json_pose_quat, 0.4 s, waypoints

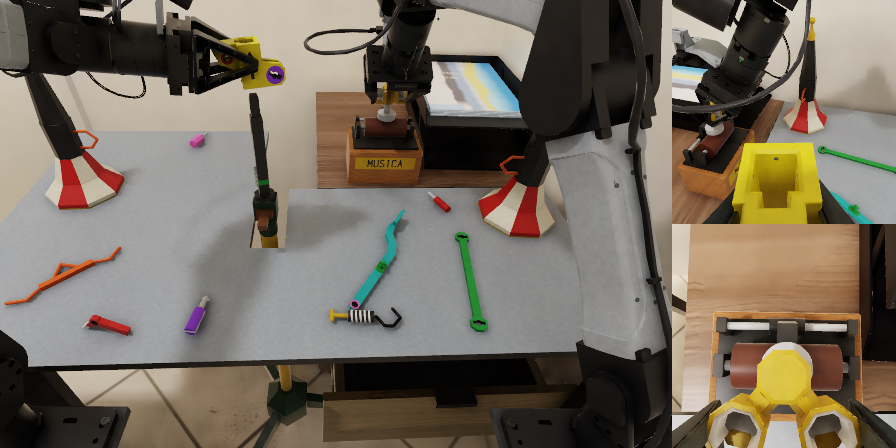R 522 -123 165, 52 2 -85, 4 -100 0, 60. L 344 90 285, 28 -94 -17, -96 -29 1, 29. Camera -166 -14 465, 75 -2 -66, -1 -100 3
{"right": {"position": [0.522, -0.123, 0.165], "rotation": [0.004, -0.963, -0.021, -0.269], "gripper": 0.060}, "left": {"position": [0.344, 0.090, 0.285], "rotation": [0.387, 0.616, -0.454, 0.515], "gripper": 0.029}}

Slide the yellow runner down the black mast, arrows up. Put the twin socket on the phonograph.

{"right": {"position": [0.523, -0.122, 0.161], "rotation": [0.003, -0.963, -0.020, -0.268], "gripper": 0.019}, "left": {"position": [0.344, 0.091, 0.285], "rotation": [0.386, 0.617, -0.455, 0.513], "gripper": 0.000}}
